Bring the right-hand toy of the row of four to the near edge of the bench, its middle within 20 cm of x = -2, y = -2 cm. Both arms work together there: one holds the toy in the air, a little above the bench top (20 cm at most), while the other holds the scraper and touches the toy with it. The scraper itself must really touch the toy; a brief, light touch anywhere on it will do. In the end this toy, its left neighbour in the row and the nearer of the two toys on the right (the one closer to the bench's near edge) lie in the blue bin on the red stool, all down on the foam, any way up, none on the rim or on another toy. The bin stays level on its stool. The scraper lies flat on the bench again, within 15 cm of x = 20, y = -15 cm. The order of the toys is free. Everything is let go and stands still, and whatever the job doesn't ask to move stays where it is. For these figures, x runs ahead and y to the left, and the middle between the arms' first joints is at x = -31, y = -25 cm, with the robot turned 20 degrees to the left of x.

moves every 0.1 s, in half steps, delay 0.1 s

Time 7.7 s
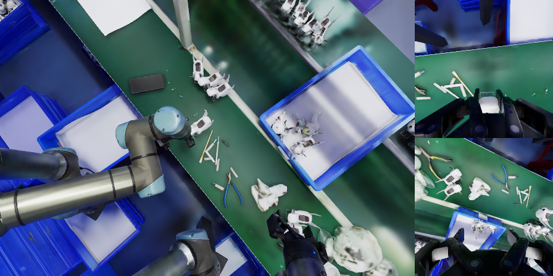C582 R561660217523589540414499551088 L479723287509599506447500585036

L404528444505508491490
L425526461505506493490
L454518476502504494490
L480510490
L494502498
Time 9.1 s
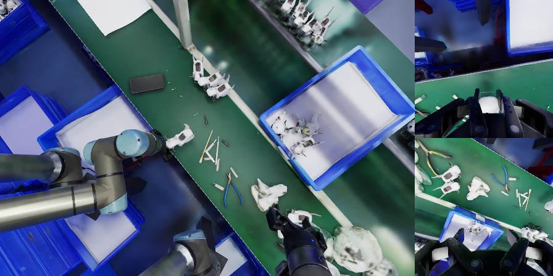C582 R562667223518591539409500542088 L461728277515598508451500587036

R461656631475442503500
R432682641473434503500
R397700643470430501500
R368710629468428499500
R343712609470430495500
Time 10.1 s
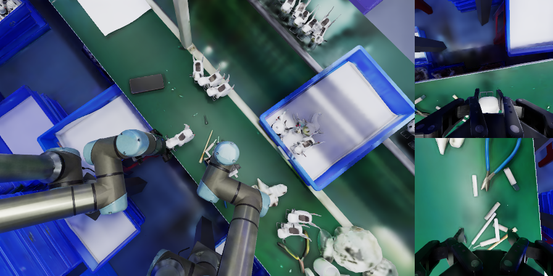C582 R514746267499600503414501449088 L461728277515598508451500587036

R467534498496488499500
R492508499
hold
hold
hold
R500502500500500500460
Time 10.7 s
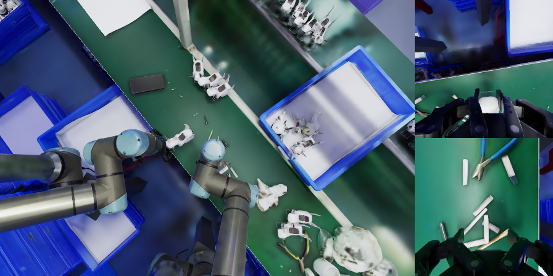C582 R507753267500600500419500442088 L461728277515598508451500587036

R497504501500500500460
R497506501500498500460
R497506501500498500460
R497504501500498500470
R497504501500498500479
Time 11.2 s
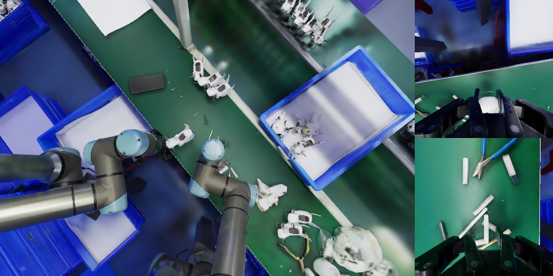C582 R507754267500600500419500441037 L461728277515598508451500587036

R497504501500498500495
R499506504
R497504501
R497504501
R499504502
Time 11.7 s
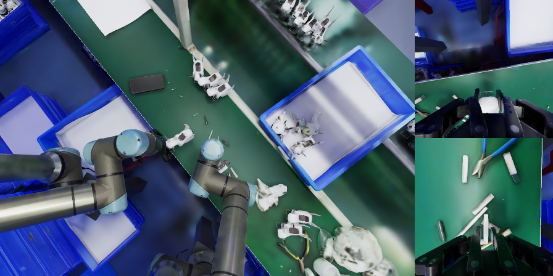C582 R506755267500600500420500440023 L461728277515598508451500587036

R499506502
R500508500
R500506500
R500506500
R500506500
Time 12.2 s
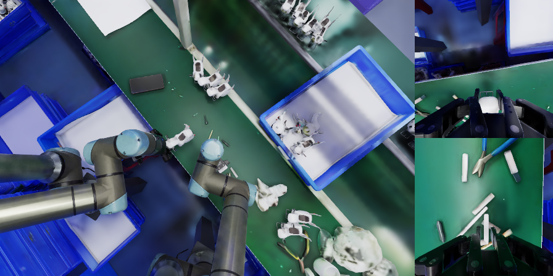C582 R506756267500600500420500440023 L461728277515598508451500587036

R500506500
R501506498
hold
R500504500
hold
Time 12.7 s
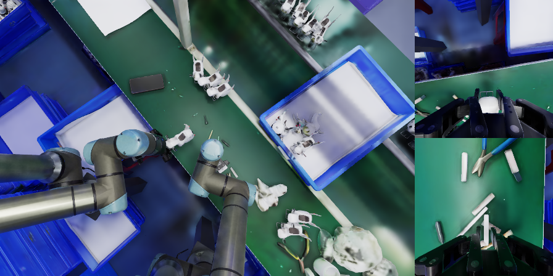C582 R506757267500600500420500440023 L461728277515598508451500587036

R500504500
hold
R500504500
hold
R500504500
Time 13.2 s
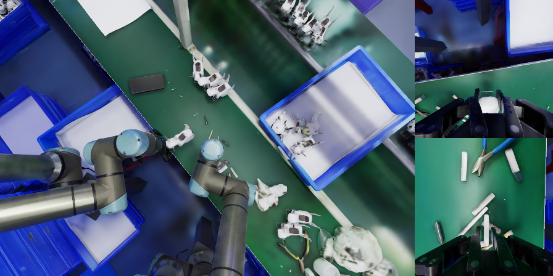C582 R506757267500600500420500440023 L461728277515598508451500587036

R500500500
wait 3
R500500500500500500476
R500500500500500500476
R500500500500500500478
R499496497500500500490
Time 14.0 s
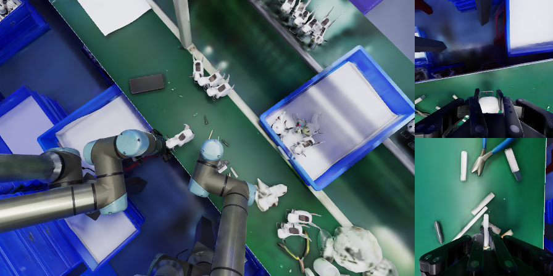C582 R506757267500600500420500440010 L461728277515598508451500587036

R501498498500500500490
R499494497500500500490
hold
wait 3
R500478500
R497458501
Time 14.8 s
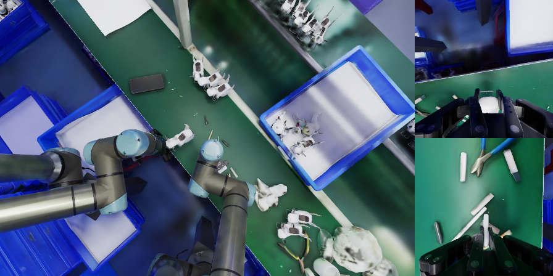C582 R506756267500600500420500440010 L461728277515598508451500587036

R485446507511504506490
R472452513523506513490
R460458515532510518490
R458460516533510521490
R454462515533510521490
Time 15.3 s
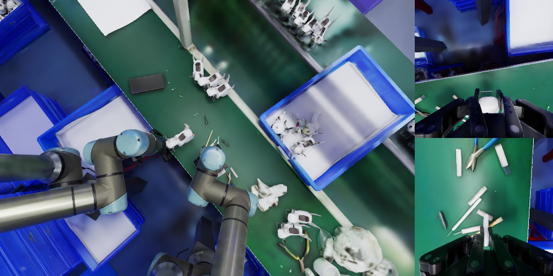C582 R500746269492599514417501444010 L461728277515598508451500587036

R456462515533510521490
R456464515531510520490
R458464516531510520490
R466472511524508516490
R476478508519506512490
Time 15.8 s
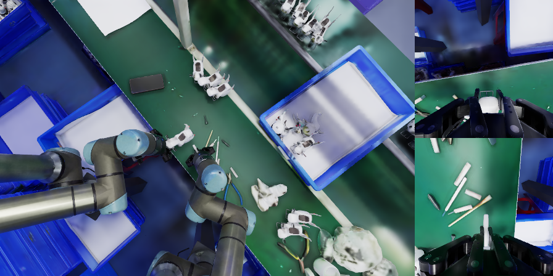C582 R490738272478590538413500450010 L461728277515598508451500587036

R490488505509502505490
R497494503
hold
hold
hold
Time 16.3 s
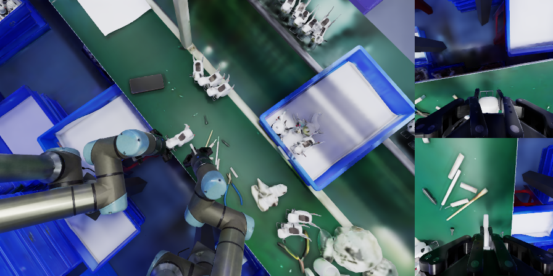C582 R488736273476587544412500452010 L461728277515598508451500587036

R499500502
R499500504
R498500506
R498500506
R496502505
R496502505
R496502505
R496500505
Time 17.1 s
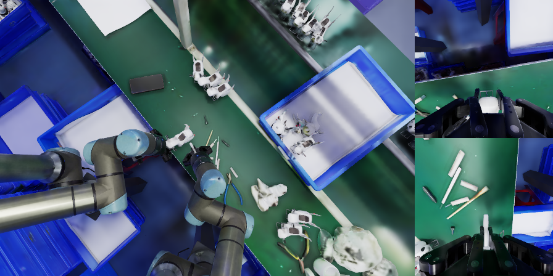C582 R488736274476587544412500452010 L461728277515598508451500587036

R496502505
R496502505
R496502505
R496500505
R496500505
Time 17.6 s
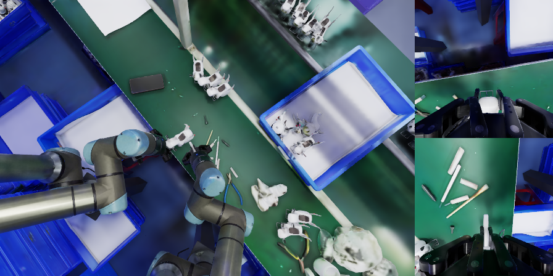C582 R487736275476587544412500452010 L461728277515598508451500587036

R496502505
R496502505
R496502505
R496500505
R496502505
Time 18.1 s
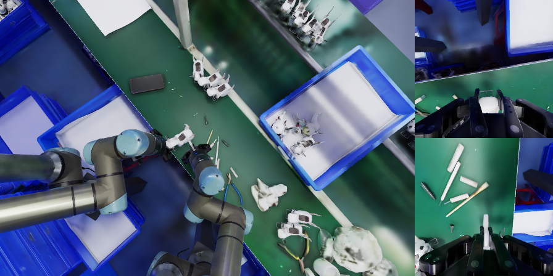C582 R486736276476587544412500452010 L461728277515598508451500587036

R498502506
R498502506
R500500500
R500500500
hold
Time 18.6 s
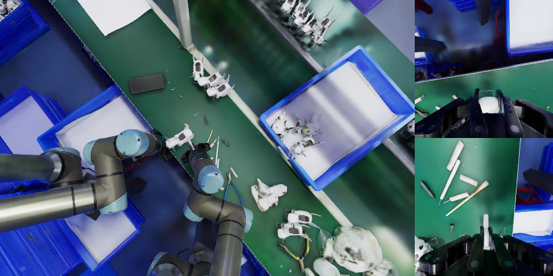C582 R486736277476587544412500452010 L461728277515598508451500587036

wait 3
R503496493
R508490486
R516478470
R522470459
R516476468
R508490486
hold
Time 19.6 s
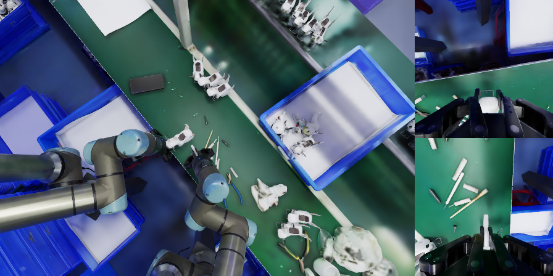C582 R489731271476587544412500452010 L461728277515598508451500587036

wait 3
R526514504493502495490
R589548512478502485490
R664588517459502474490
R710612509447500469490
R702608493446498473490
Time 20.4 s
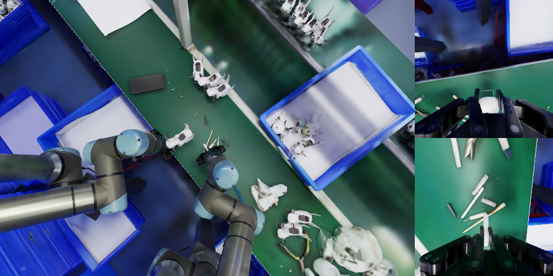C582 R508741273486595529412501452010 L461728277515598508451500587036

R645576484460498483490
R570536490479498492490
R519510496
hold
hold
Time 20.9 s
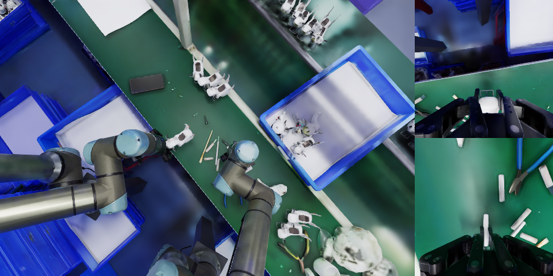C582 R531754271495600507413500451010 L461728277515598508451500587036

hold
R500510500
R500518500
R500520500
R500514500
R500506500501500498517
R500504500501500498517
R500500500500500500517
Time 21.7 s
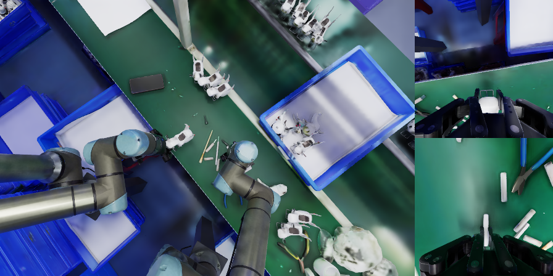C582 R531757272496600508413500451015 L461728277515598508451500587036

R498500499500500500506
hold
hold
hold
hold
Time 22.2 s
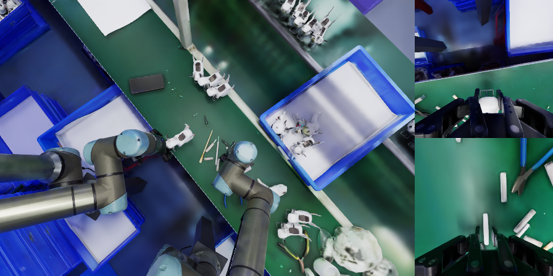C582 R531757272496600508413500451026 L461728277515598508451500587036

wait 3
R500474500
R501448498
R508424479500512500507
R513420460497524501507
R520426435496536500511
R522434425496540500500
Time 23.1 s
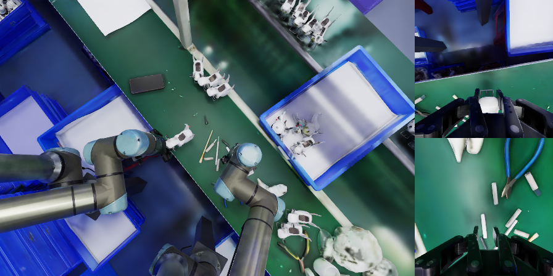C582 R532744267496600507409500459033 L461728277515598508451500587036

R523442417496544499508
R523442417496546499500
R523442417496546500508
R523440417496546500500
R522440419496544500508
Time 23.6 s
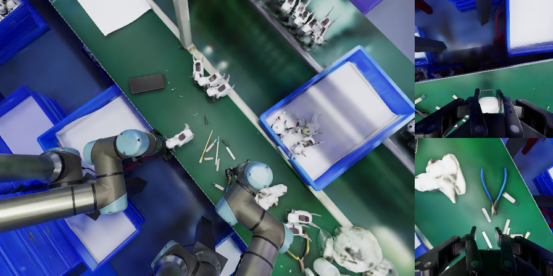C582 R537730249499600505400499493043 L461728277515598508451500587036

R522442419496544499500
R522442419496544500507
R523442417496546500500
R522442419496546500507
R524440419496544499500
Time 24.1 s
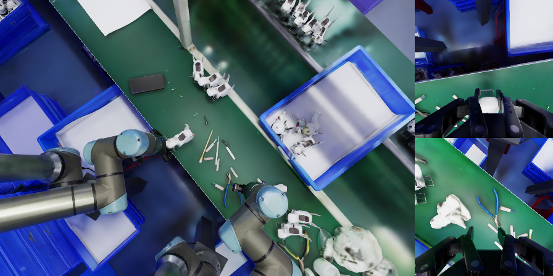C582 R542717230499600501404499528053 L461728277515598508451500587036

R520452435498536499506
R515462450498526499500
R507482477500514500500
R504492491
hold
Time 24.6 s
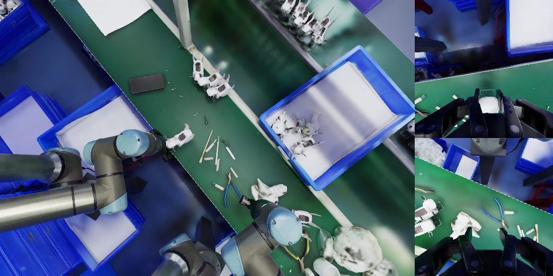C582 R545708218500600500412500548059 L461728277515598508451500587036

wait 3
L493502508499494502490
L473502531497482501490
L440504563495462502490
L406506590495444502490
L372508606492428505490
L345508610490416505490
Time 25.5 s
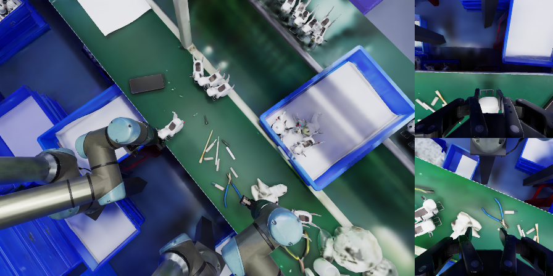C582 R545708218500600500413500549059 L449729289512599509431502572036

L321508605488406504490
L307508592490402503490
L300510572490400503490
L302510549490402503490
L311510529489408502490
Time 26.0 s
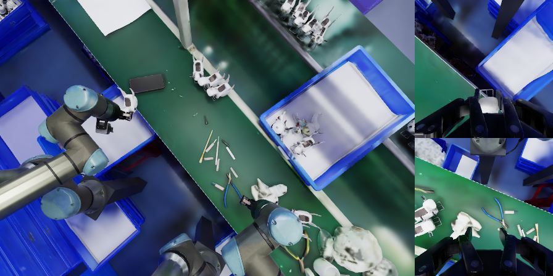C582 R545708218500600500413500549059 L408730310503600506400503507036

L331508511489418502490
L359506500491430501490
L394504492496446500490
L433504492497466501490
L471502493497484501490
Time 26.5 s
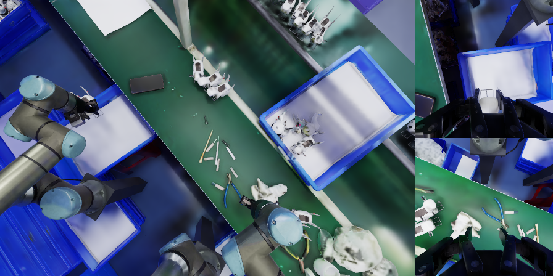C582 R545708218500600500413500549059 L375732312500600501412500452036

L493502497
hold
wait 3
L500504504
L505518515
L510540530
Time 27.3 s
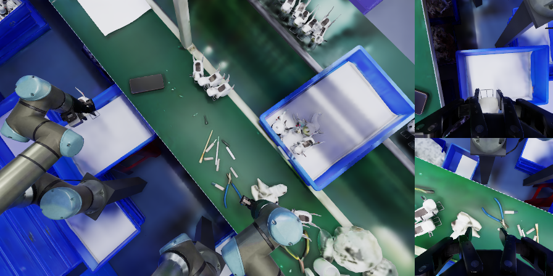C582 R545708218500600500413500549059 L373732311500600500415499448036

L515564544
L517588551
L516608553
L514628552
L510642547
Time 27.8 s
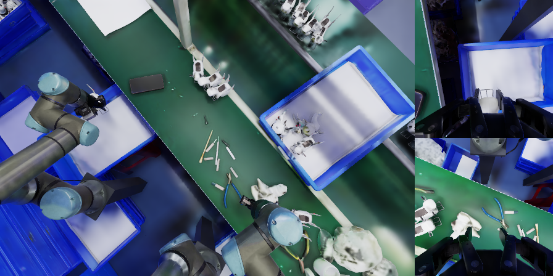C582 R545708218500600500413500549059 L377750322500600500415500448036

L505654536
L500658523
L493660512
L487654499
L482646487
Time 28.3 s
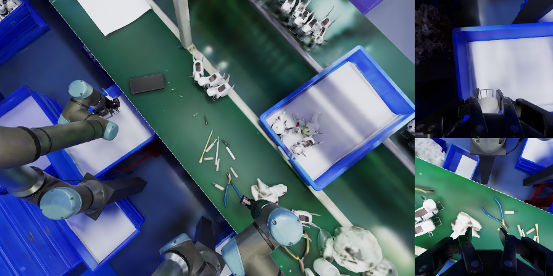C582 R545708218500600500413500549059 L378784330500600500415500448036

L479632477
L479616471
L481594471
L484568475
L489542483
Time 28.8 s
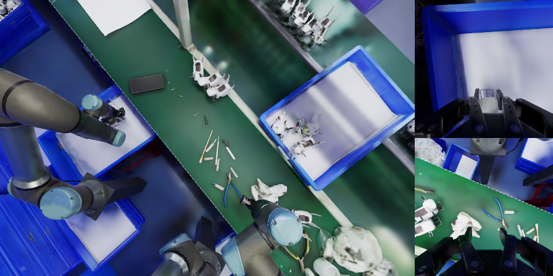C582 R545708218500600500413500549059 L374811325500600500415500448036

L493518489
L498506495
hold
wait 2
L497512497500498500490
L497524497
